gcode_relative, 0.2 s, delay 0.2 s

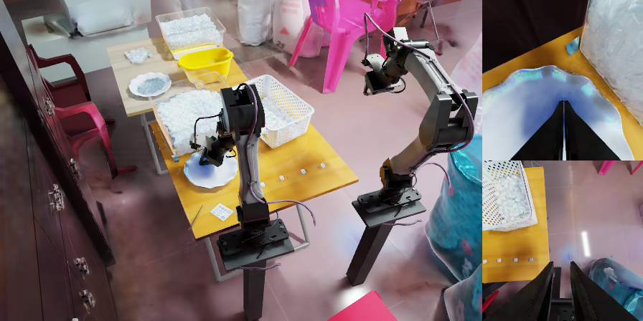R 274 -268 259, 48 2 -87, 3 -100 -1, 23. L 367 295 17, 26 59 -76, 91 -42 -1, 1. Camera -559 448 991, 66 -21 -72, -31 -95 -1

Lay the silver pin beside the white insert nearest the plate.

T2 G91 G1 X-0.3 Y0.4 Z7.9 A-0.1 B0.0 C0.1 S0.0
